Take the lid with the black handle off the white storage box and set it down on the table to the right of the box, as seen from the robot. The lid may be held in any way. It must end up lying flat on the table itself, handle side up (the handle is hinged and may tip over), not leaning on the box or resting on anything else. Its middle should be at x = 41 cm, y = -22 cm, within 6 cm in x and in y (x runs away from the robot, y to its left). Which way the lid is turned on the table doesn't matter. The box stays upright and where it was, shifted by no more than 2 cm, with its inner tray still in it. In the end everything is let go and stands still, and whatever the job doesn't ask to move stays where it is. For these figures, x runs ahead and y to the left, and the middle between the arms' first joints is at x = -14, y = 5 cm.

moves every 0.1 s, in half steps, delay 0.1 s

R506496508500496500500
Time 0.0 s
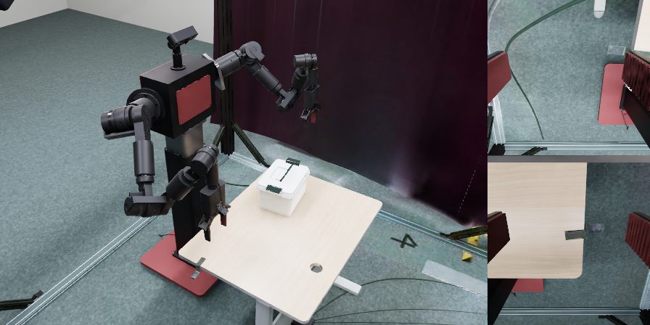C535 R476788546502600500444501417088e423756550 L587786743502600498446500416088e567760787

R508494516502492499500
R519486533502482496500
R528478546503476493500e511480488
R541470564503466491500e520472487
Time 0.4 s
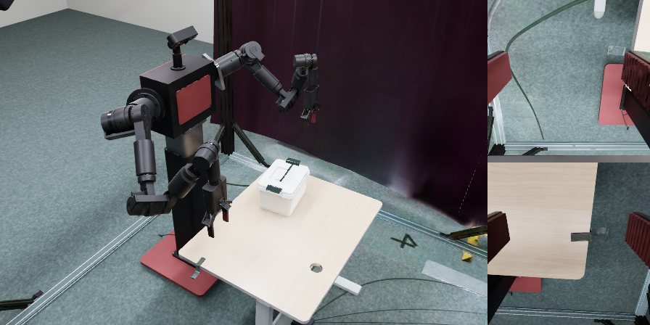C535 R479785550505600500451503413088e426755551 L587786742503600498446500416087e567760786

R548464576503458491500
R556464583503456491500
R558464586504456488500
R560466590504456488500e536464500
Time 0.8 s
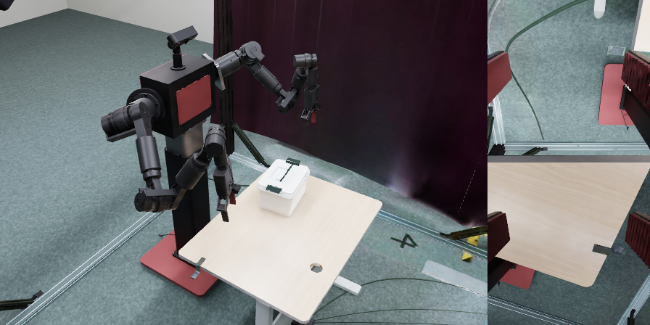C535 R490777566512599504479507402088e433750551 L587786742503600498446499416087e567760786

R560468590504456488500e534458497
R556472588502454489500
R560474590502456489500
R560480593503456491500
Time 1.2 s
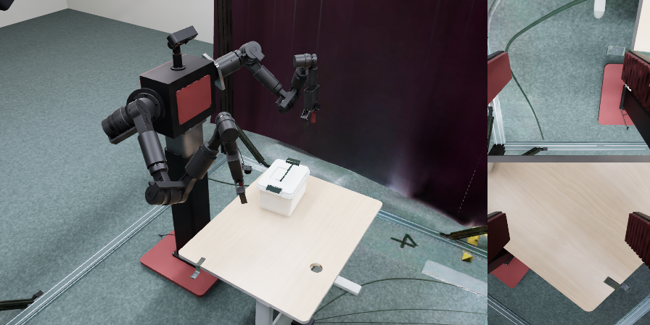C535 R503770584520597511513509401088e441743553 L587786742503600498446499416087e567760786

R560482593505456489500e541474525
R560486593505456489500e538476528
R560488593505456489500
R561492594503458491500
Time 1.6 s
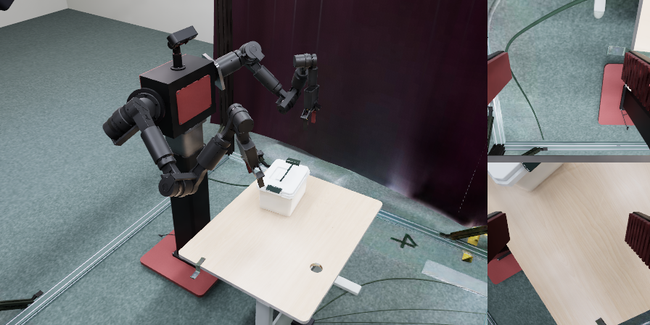C535 R515766601523595519542508410088e449739558 L587786742503600498446499416087e567760786

R561496594503458491500
R561500594505456489500
R561502594505458489500
R558506594503460491500
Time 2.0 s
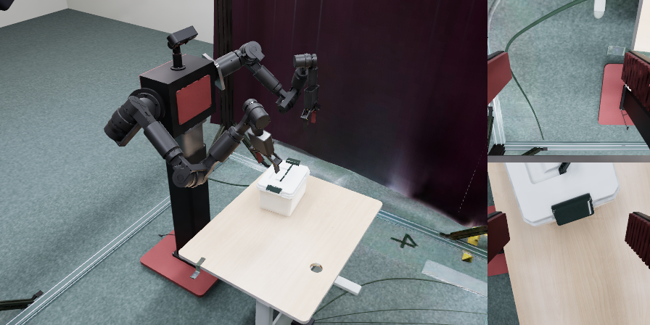C535 R528764621523593530571505429088e457734567 L587786742503600498446499416087e567760786

R556510590503460491500
R546512575503472493500
R536512560502486499500
R523510542500494500500
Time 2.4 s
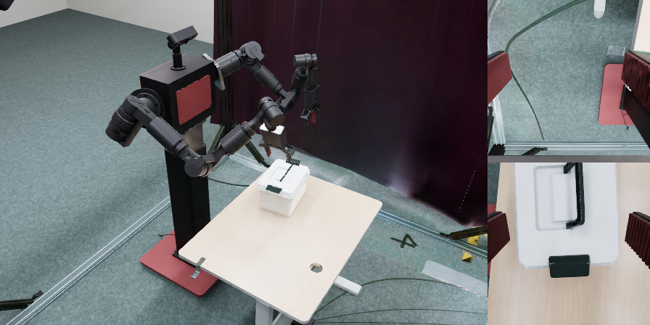C535 R541765640521590538588500452088e464730577 L587786742503600498446499416087e567760786

R514508529
R506508513
R499506503
R498506501
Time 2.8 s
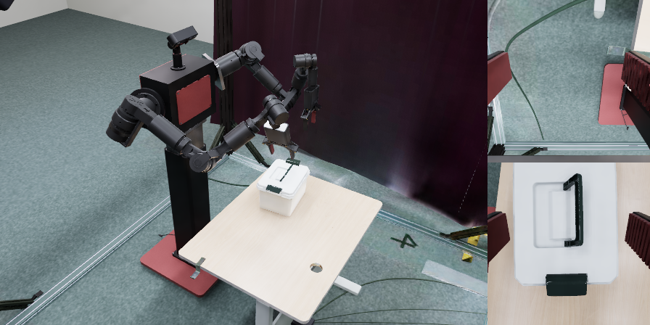C535 R544765645521590538588499453088e467728582 L587786742503600498446499416087e567760786

R498506501
R496506501
R497504499
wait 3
R499512503
R499522506
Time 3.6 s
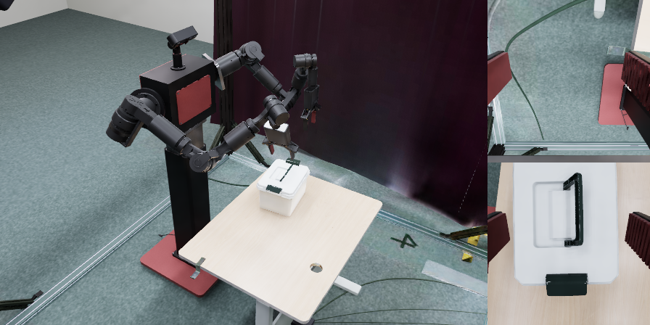C535 R544766645521590538588499453088e466729582 L587786742503600498446499416087e567760786

R502542513500498500500
R503560519
R505572526501498502500
R510578529
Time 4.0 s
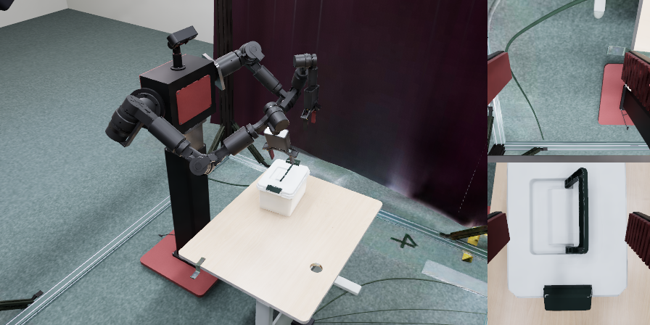C535 R545775648520590538589499454088e465733583 L587786742503600498446499416087e567760786

R509564525
R505546518
R503530512
R504520509
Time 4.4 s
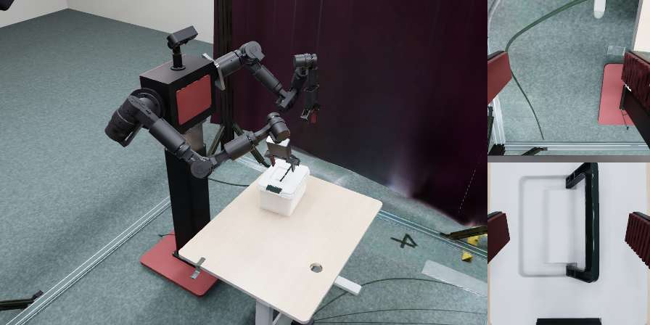C535 R547787652520590539589500455088e463738586 L587786742503600498446499416087e567760786

R503510505
hold
hold
hold
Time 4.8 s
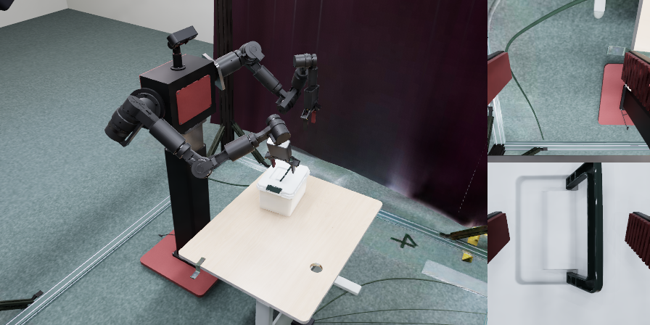C535 R547789653519590539589500455088e463739587 L587786742503600498446499416087e567760786

R500500500500498500460
R500500500500498500460
R500500500500500500460
R498500501500500500460
R500500500500500500460
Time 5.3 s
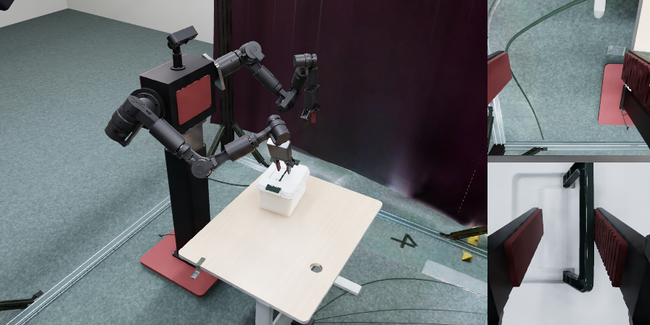C535 R547789653519590539589500455034e463739587 L587786742503600498446499416087e567760786

R500500500500500500474
R500500500500500500492
R500500500500500500493
R500500500500500500493
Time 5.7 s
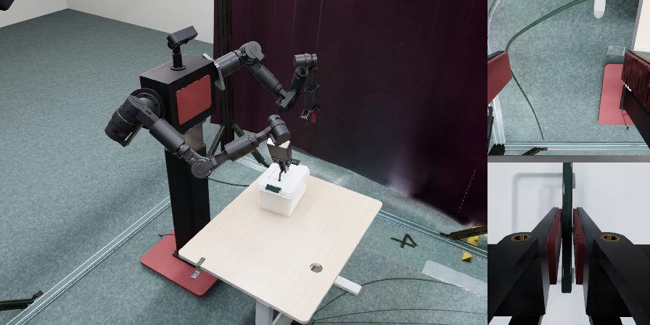C535 R547789653519590539589500455009e463739587 L587786742503600498446499416087e567760786

R500492500
R500484500
R500476500
R500470500
R501454502
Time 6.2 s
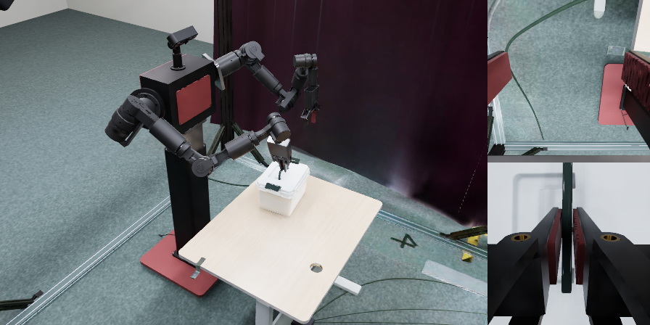C535 R547788653519590538589500455009e464738588 L587786742503600498446499416087e567760786

R500444500
R503454501
R503470501
R500486500
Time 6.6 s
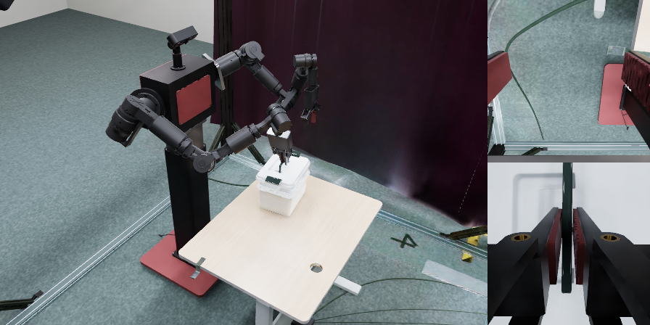C535 R547777653519590538590500455009e466733588 L587786742503600498446499416087e567760786

R500496500
hold
hold
R497496488
R493496478
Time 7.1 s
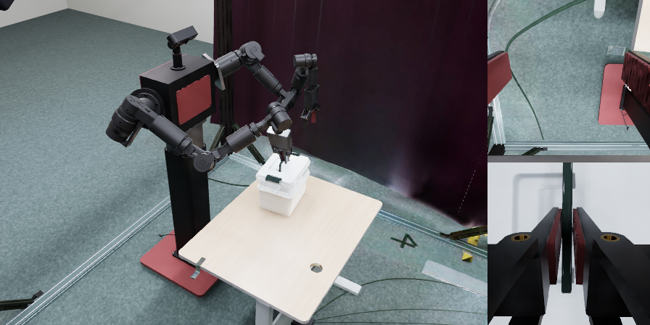C535 R547776653519590538589500455009e466732587 L587786742503600498446499416087e567760786

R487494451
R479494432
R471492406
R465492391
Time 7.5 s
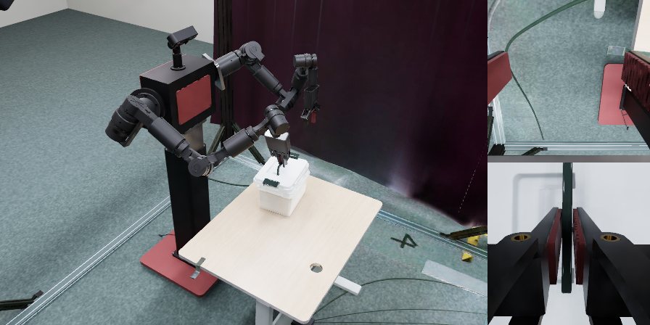C535 R543775642519590538590500455009e463733580 L587786742503600498446499416087e567760786

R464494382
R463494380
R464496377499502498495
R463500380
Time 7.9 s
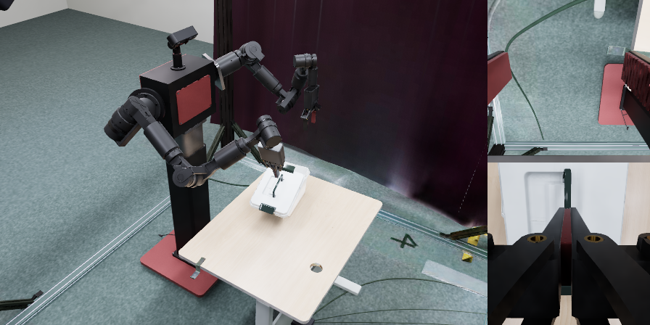C535 R536773618519590539590500456000e456735565 L587786742503600498446499416087e567760786

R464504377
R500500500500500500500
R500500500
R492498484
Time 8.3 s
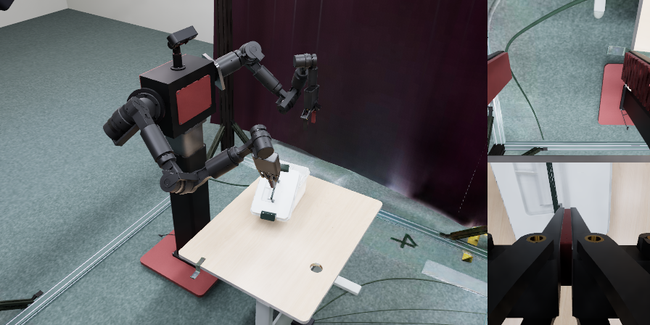C535 R531773605520590538590499456000e449735556 L587786742503600498446499416087e567760786

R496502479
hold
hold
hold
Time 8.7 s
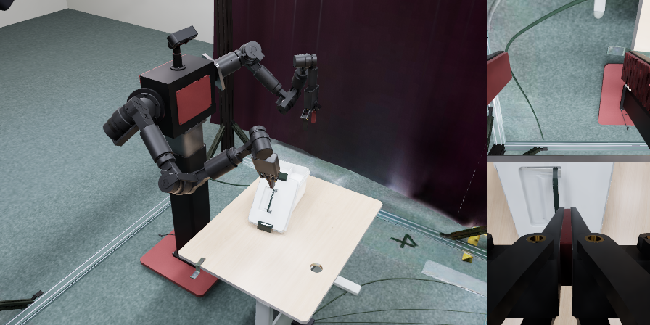C535 R531773603520590538590499456000e449735555 L587786742503600498446499416087e567760786

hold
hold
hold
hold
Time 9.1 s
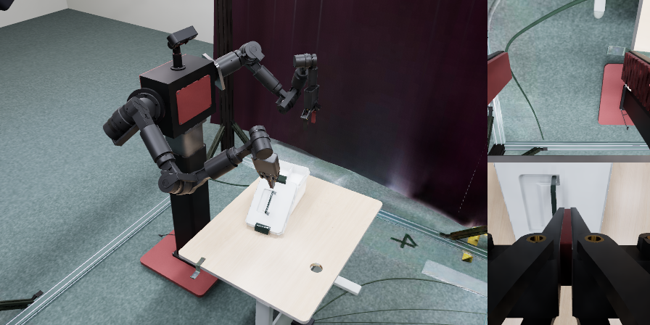C535 R531773603520590538590499456000e449735555 L587786742503600498446499416087e567760786

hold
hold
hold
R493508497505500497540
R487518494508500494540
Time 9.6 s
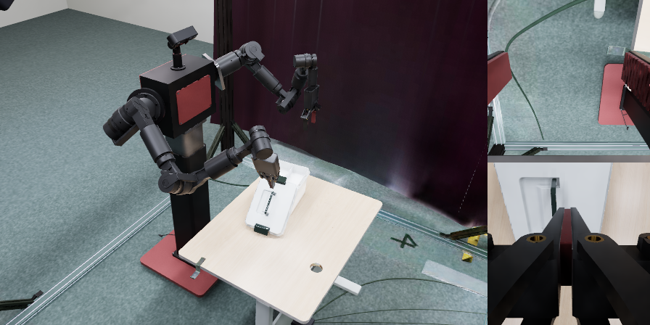C535 R531773603520590539590499456003e447737555 L587786742503600498446499416087e567760786

R476532490514502493540
R469540487519502489540
R466546485521502488540
R464546486519502489536
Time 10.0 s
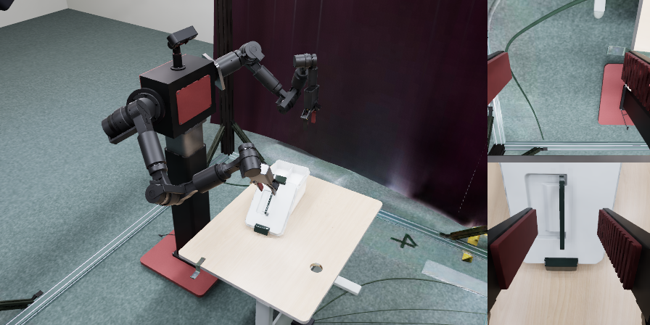C535 R526779601526583549590497456058e436746552 L587786742503600498446499416087e567760786

R469536487516504494520
R478528488514504496508
R489514495507500496500
R494506499
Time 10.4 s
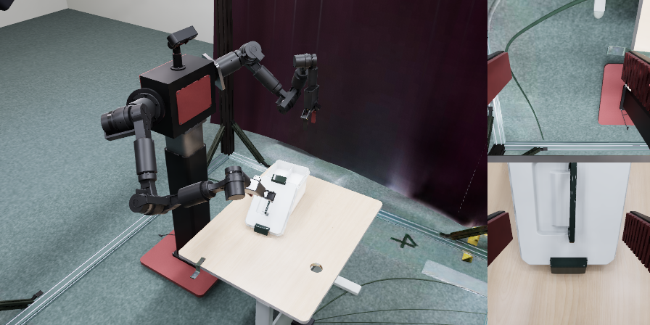C535 R521786599532576557589497454085e423755550 L587786742503600498446499416087e567760786

hold
hold
hold
R506506506
R511512509501500502500
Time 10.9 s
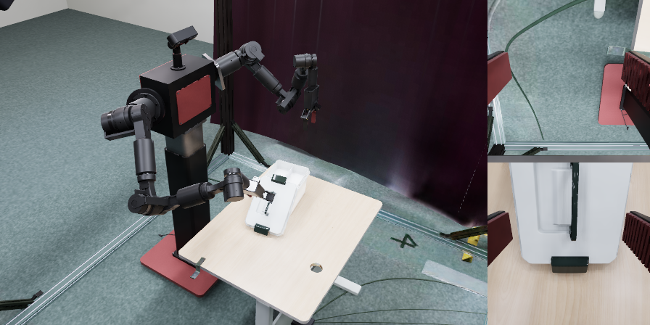C535 R520786599532576557589497455085e422755550 L587786742503600498446499416087e567760786

R519528521
R527542533501500504500
R528552542
R527556544501500504500
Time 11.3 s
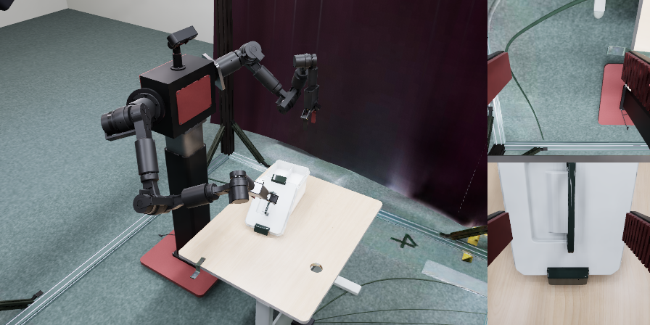C535 R525793604531576558589499455085e425757554 L587786742503600498446499416087e567760786

R517546537
R512532528
R508524519
R506518513
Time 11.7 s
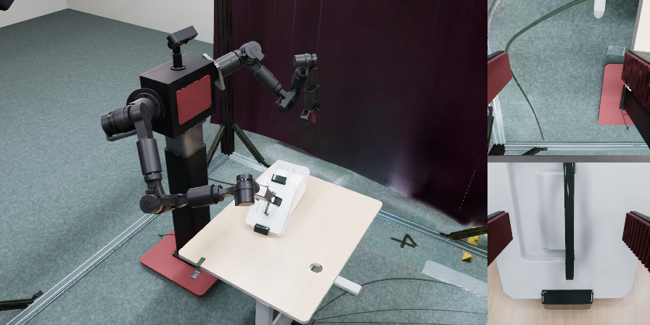C535 R529801611529576558589500455085e428760559 L587786742503600498446499416087e567760786

R503508508
hold
hold
hold
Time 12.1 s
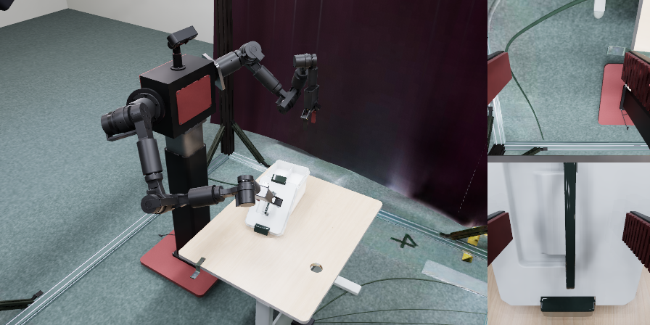C535 R529803612529576558589500455085e428760560 L587786742503600498446499416087e567760786

R500502500500500500460
R500502500500500500460
R500500500500500500460
R500500500500500500460
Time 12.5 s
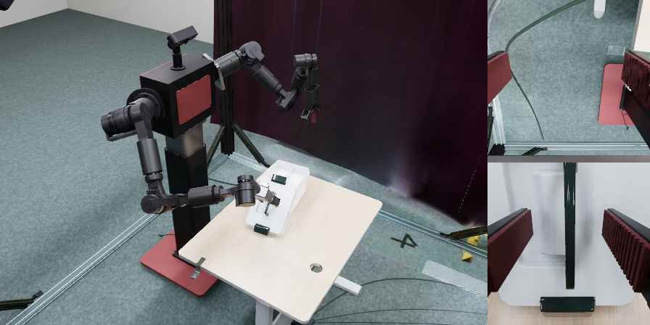C535 R529803612529576558589500455057e428760560 L587786742503600498446499416087e567760786

R500500500500500500463
R500500500500500500477
R500500500500500500493
R500500500500500500493
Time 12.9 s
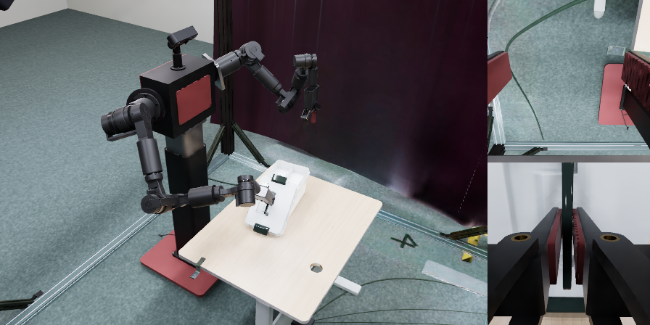C535 R529803612529576558589500455009e428760560 L587786742503600498446499416087e567760786

R500500500500500500493
R497494495
R496488491
R494480487
R493472483
R492460481
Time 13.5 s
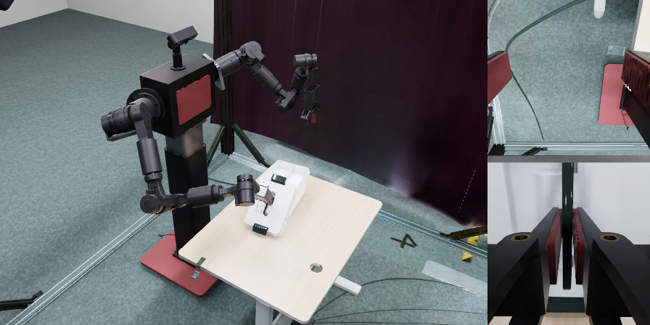C535 R528800610529576558589500455009e428759559 L587786742503600498446499416087e567760786

R491448479
R494456484
R498470489
R498486494
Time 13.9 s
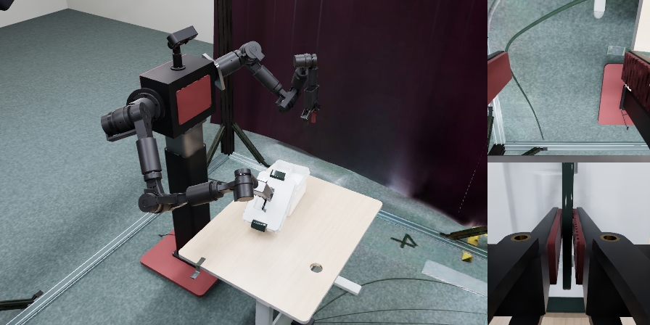C535 R527792606529576558589500454009e429757556 L587786742503600498446499416087e567760786

R499496498
hold
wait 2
R498498487495500503493
R496498476491500504493
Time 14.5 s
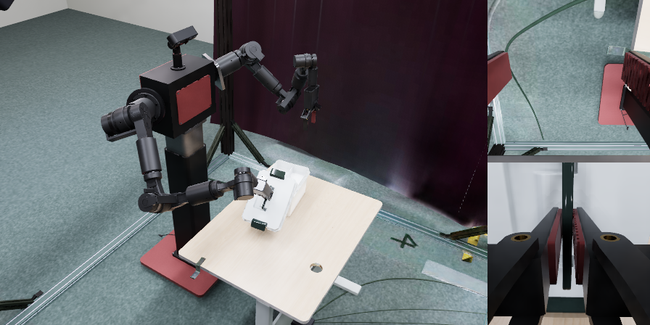C535 R526791606529577557589500455009e429755555 L587786742503600498446499416087e567760786

R492498448481500508493
R485500423473500513493
R483504403465500516493
R483506391462500518493
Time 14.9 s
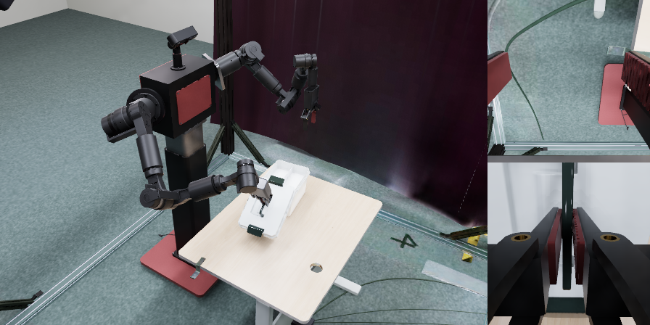C535 R524791594523587545589500455009e433748551 L587786742503600498446499416087e567760786

R482524394462498518493
R483540399462498518493
R487566422460500519493
R489588447462500518493
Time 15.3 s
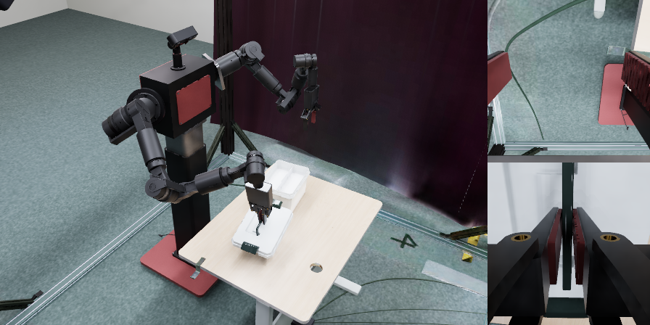C535 R520798572509598518589500455009e438739548 L587786742503600498446499416087e567760786

R493584476473500513493
R497574492484500508493
R499554498492498503493
R500534500
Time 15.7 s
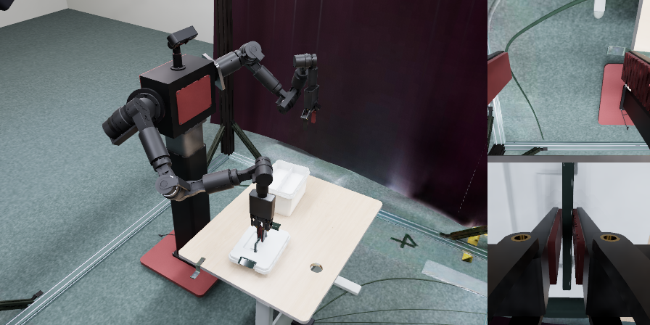C535 R519814567501600500589499455009e442740552 L587786742503600498446499416087e567760786

R498524501
R499522498
R499512498
R498504501
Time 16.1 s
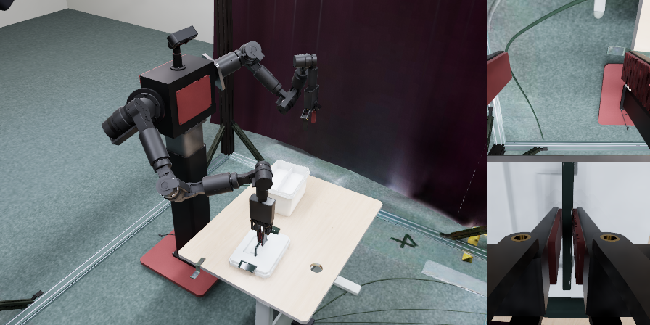C535 R519819567501600500589499455009e441742553 L587786742503600498446499416087e567760786

hold
hold
R500500500500500500540
R500502500500500500540
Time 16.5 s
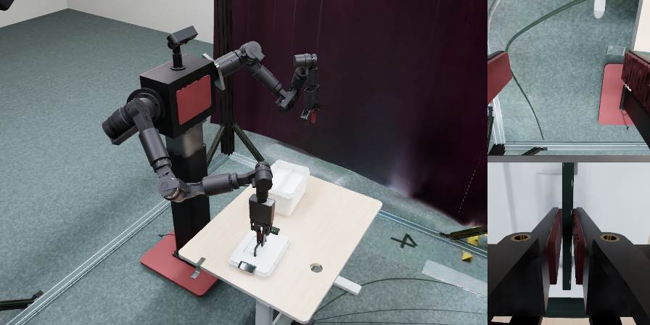C535 R519819567501600500589499455011e441742553 L587786742503600498446499416087e567760786

R499502498500500500540
R500500500501500502540
R500486500501500502539
R500474500500500500528
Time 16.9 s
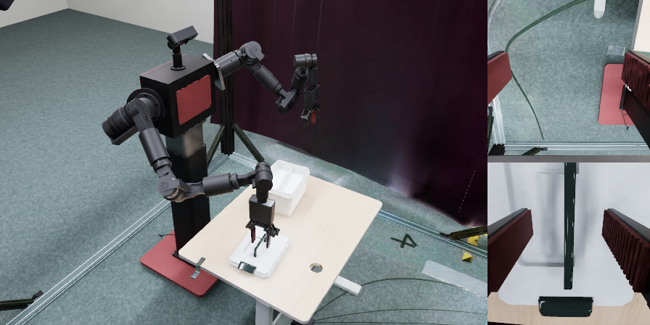C535 R518819567500600500589500455065e441742553 L587786742503600498446499416087e567760786

R502448499500500500513
R502424499
R503416501
R502416499
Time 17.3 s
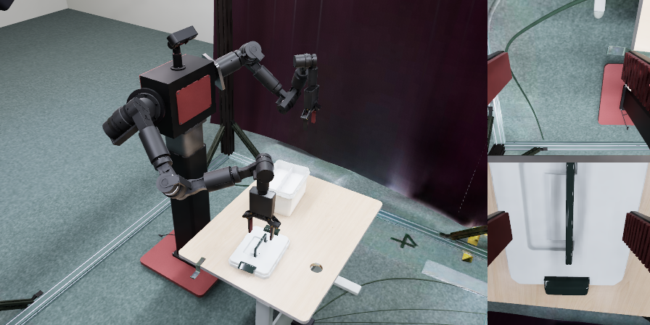C535 R518808567500600500589500455085e443738552 L587786742503600498446499416087e567760786

R502438499
R504460499
R503480501
R500494500
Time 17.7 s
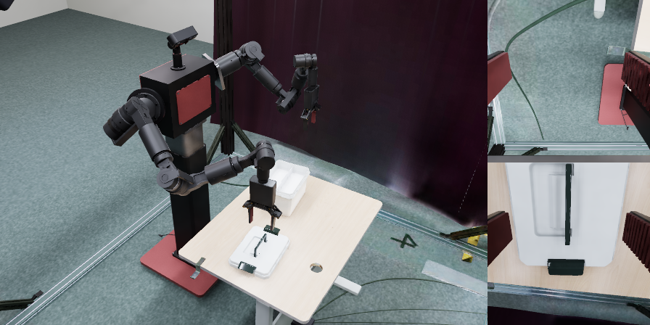C535 R519796567501600500589500455085e446733551 L587786742503600498446499416087e567760786

hold
hold
hold
hold
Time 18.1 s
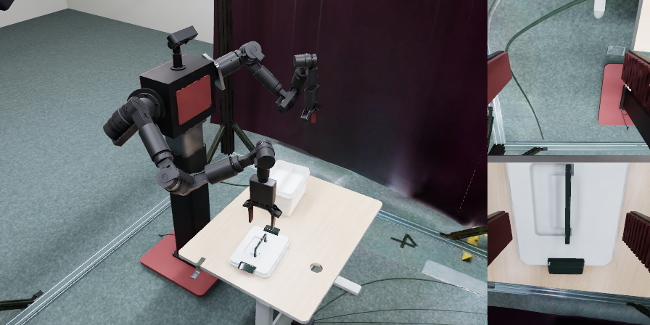C535 R519796567501600500589499455085e446732551 L587786742503600498446499416087e567760786

hold
hold
hold
hold
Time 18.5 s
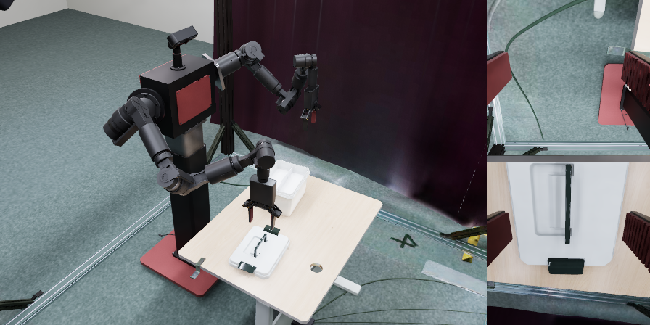C535 R519796567501600500589500455085e446732551 L587786742503600498446499416087e567760786

hold
hold
hold
hold
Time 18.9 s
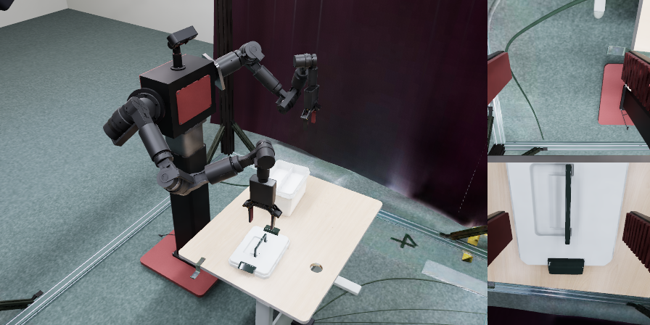C535 R519796567501600500589500455085e446732551 L587786742503600498446499416087e567760786

done
